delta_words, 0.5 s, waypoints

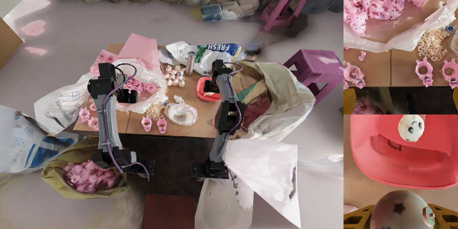R 261 772 604, 4 95 30, 99 0 -12, 43. L -228 618 440, 1 88 47, 100 1 -5, 93. Camera 1336, 1 87 49, 100 -2 0

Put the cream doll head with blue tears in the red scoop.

R right 31 down 43 away 53 tipnear 1 ccw 3 close 10 L right 0
